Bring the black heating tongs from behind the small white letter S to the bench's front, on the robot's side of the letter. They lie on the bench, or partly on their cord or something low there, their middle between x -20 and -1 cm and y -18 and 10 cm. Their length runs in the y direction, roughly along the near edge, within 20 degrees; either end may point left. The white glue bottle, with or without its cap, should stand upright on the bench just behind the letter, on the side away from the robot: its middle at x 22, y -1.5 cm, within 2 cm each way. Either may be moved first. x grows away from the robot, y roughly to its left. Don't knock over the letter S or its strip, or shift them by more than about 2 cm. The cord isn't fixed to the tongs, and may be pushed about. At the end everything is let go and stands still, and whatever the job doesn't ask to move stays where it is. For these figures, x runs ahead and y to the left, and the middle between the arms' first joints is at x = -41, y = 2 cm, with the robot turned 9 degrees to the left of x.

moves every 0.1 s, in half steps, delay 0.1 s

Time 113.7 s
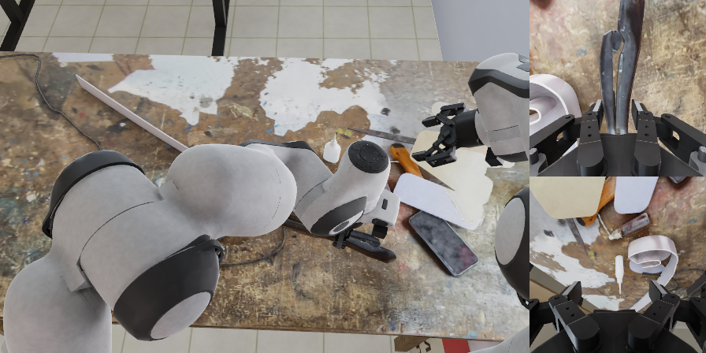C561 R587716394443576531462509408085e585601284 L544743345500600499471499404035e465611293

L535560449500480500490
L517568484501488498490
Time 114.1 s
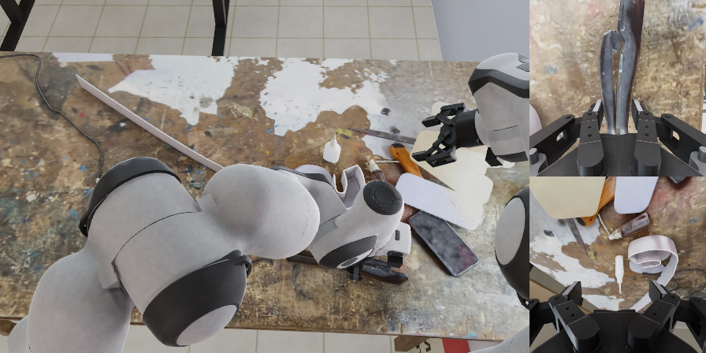C561 R587716394443576531462509408085e585601284 L550756334500600499482499402035e473616294

L507526504
L505514505
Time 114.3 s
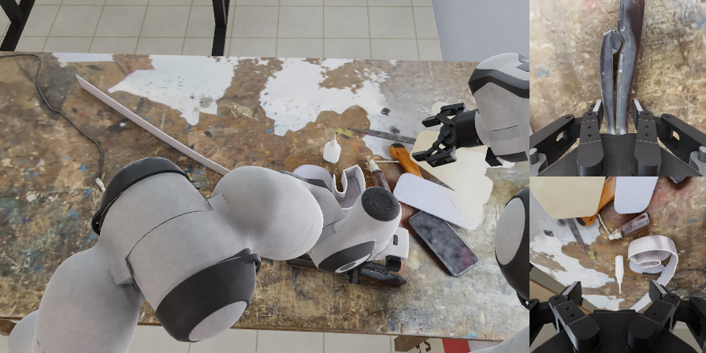C561 R587716394443576531462509408085e585601284 L550760334500600499482499402035e475618295

L503508505
L503504505
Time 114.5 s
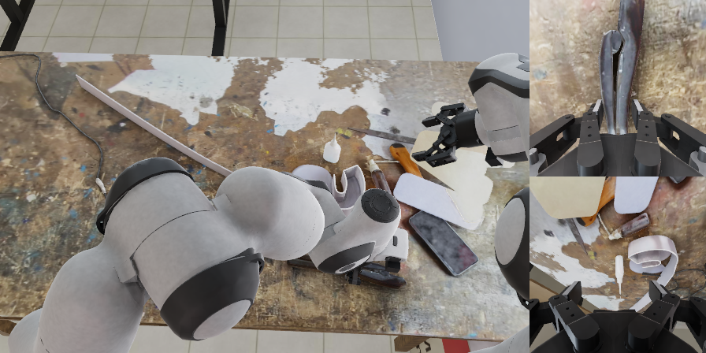C561 R587716394443576531462509408085e585601284 L550762334500600499482499402035e476619296

L503504505
L503504505
L503504505
L503504505
L503504505
L503504505
L503504505
L503502505502500501540
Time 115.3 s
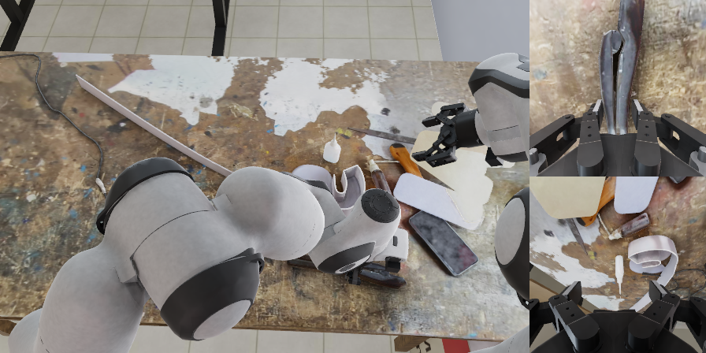C561 R587716394443576531462509408085e585601284 L550762334500600499482499402035e476619296

L503502505502500501540
L503502505500500500540
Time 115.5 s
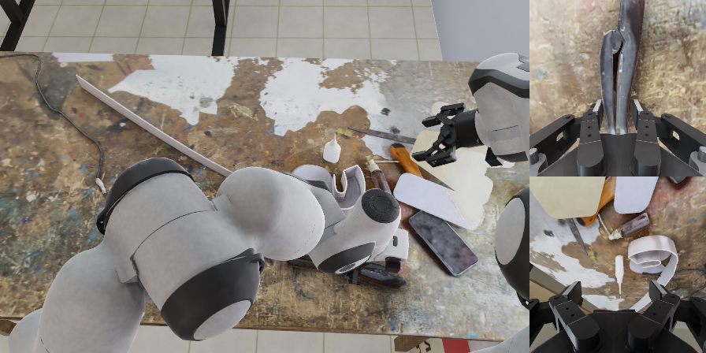C561 R587716394443576531462509408085e585601284 L550762334500600500482500402043e476619296

L501500502500500500540
L501496502500500500533
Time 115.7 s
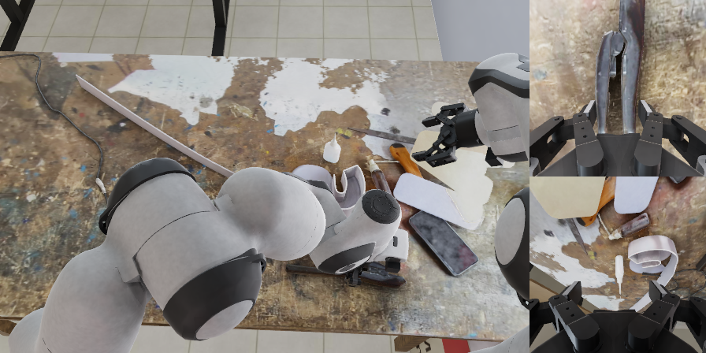C561 R587716394443576531462509408085e585601284 L550762335500600499482499402060e476619296

L502494501500500500525
L500478500500500500516
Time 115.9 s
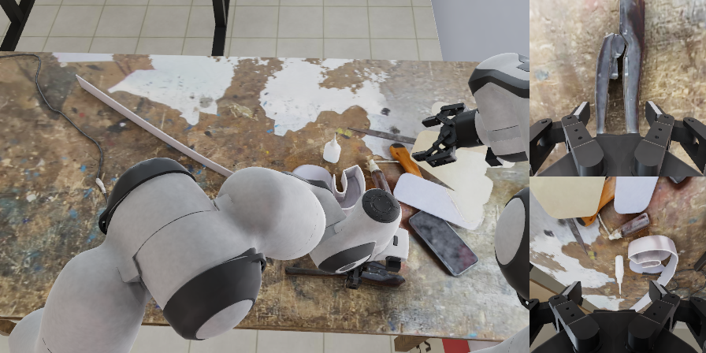C561 R587716394443576531462509408085e585601284 L551762335500600500482500402077e476619296

L499460498500500500507
L499434498
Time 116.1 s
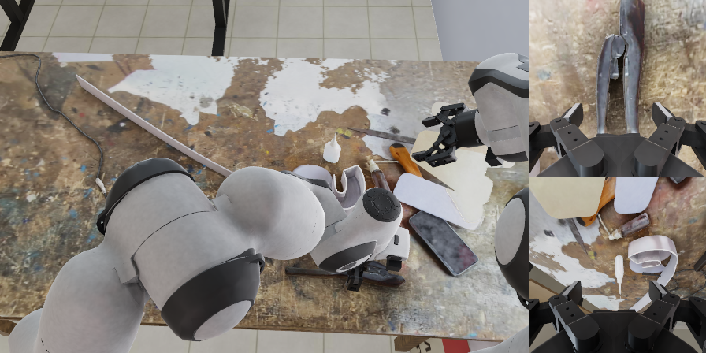C561 R587716394443576531462509408085e585601284 L551758335500600500482500402085e474617294

L497426497
L496422499
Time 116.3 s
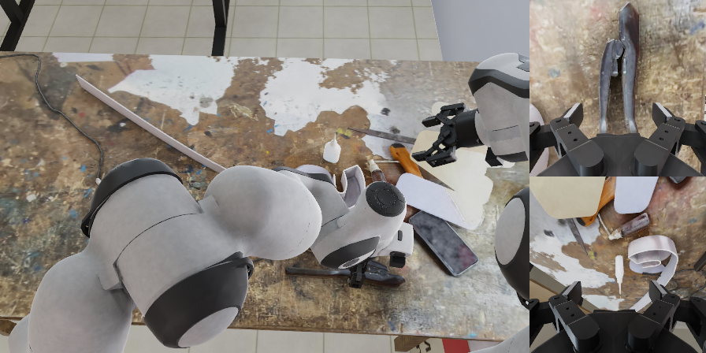C561 R587716394443576531462509408085e585601284 L551750335500600500482500402084e471614292

L496424499
L496434499
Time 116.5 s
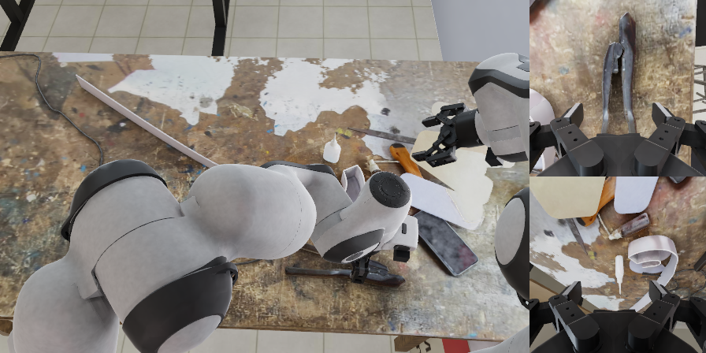C561 R587716394443576531462509408085e585601284 L551742335500600500482500402084e467610289

L498446499
L498474499
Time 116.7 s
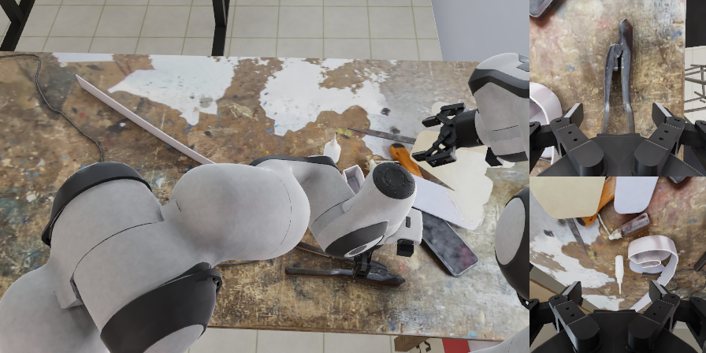C561 R587716394443576531462509408085e585601284 L550736335500600500482500402084e465608287

L500494500
L501504498
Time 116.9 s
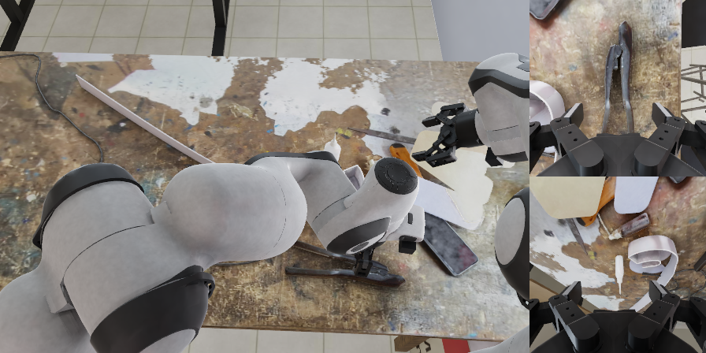C561 R587716394443576531462509408085e585601284 L550735335500600500482500402084e464608287

L500504500
hold
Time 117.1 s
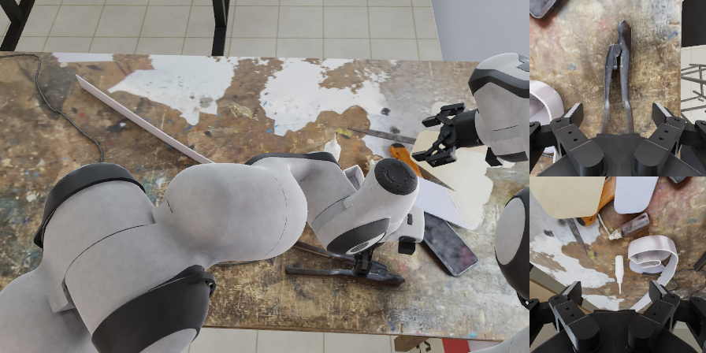C561 R587716394443576531462509408085e585601284 L550735335500600500482500402084e464608287

hold
hold
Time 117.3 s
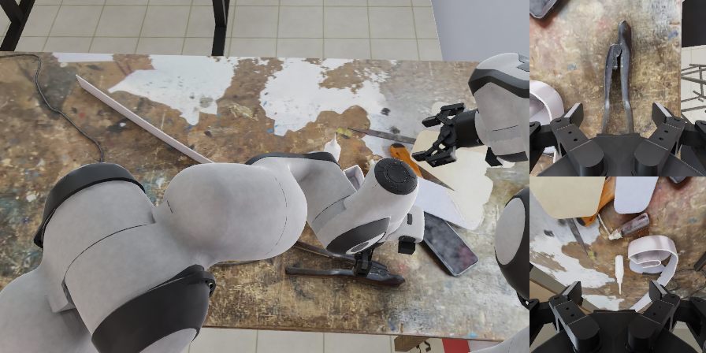C561 R587716394443576531462509408085e585601284 L550735335500600500482500402084e464608287

hold
hold
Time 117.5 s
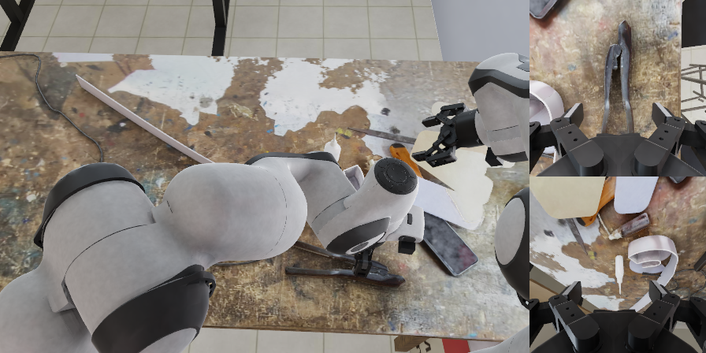C561 R587716394443576531462509408085e585601284 L550735335500600500482500402084e464608287

hold
hold
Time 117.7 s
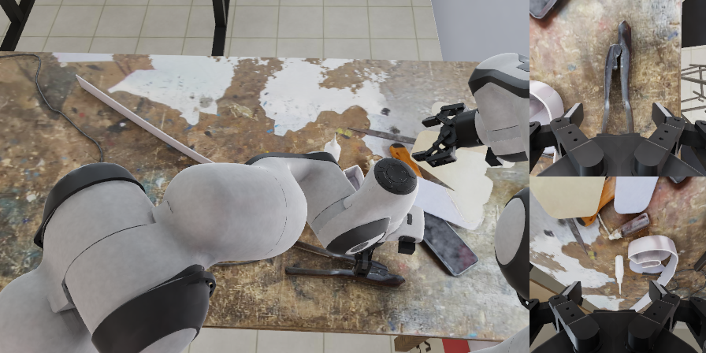C561 R587716394443576531462509408085e585601284 L550735335500600500482500402084e464608287

hold
hold
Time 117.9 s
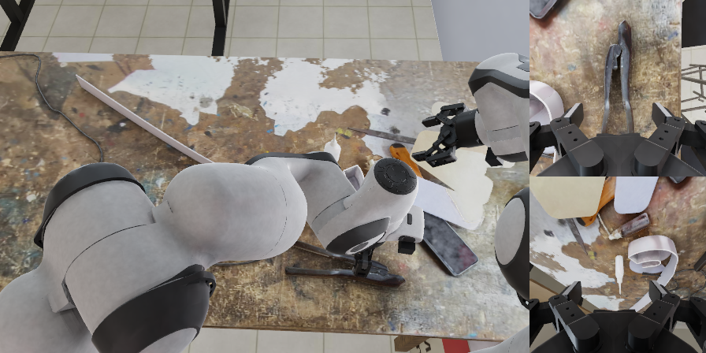C561 R587716394443576531462509408085e585601284 L550735335500600500482500402084e464608287

hold
hold
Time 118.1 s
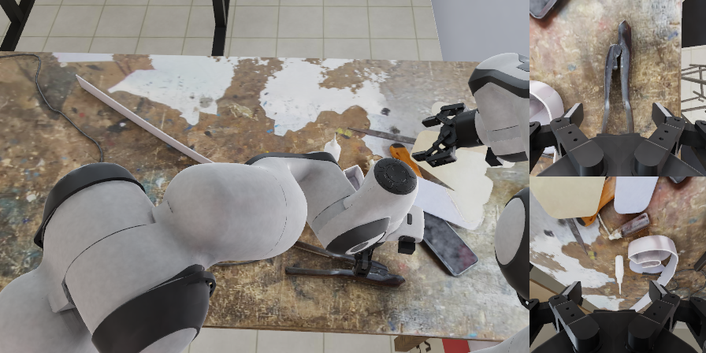C561 R587716394443576531462509408085e585601284 L550735335500600500482500402084e464608287

hold
hold
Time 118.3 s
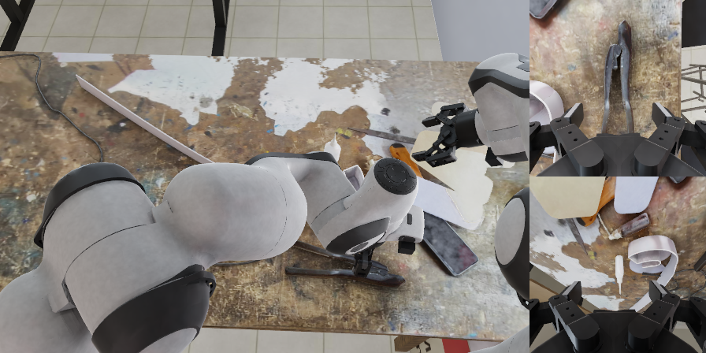C561 R587716394443576531462509408085e585601284 L550735335500600500482500402084e464608287

hold
hold
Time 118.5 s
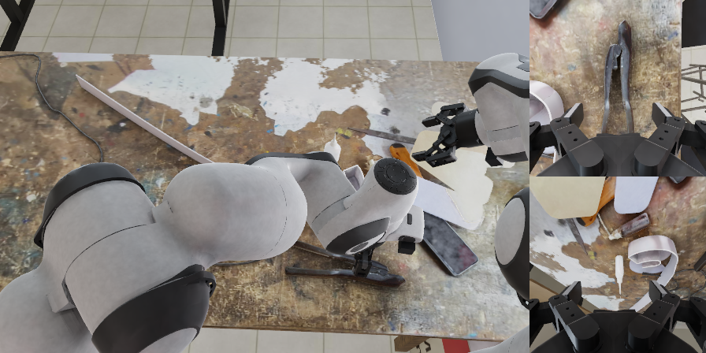C561 R587716394443576531462509408085e585601284 L550735335500600500482500402084e464608287

done
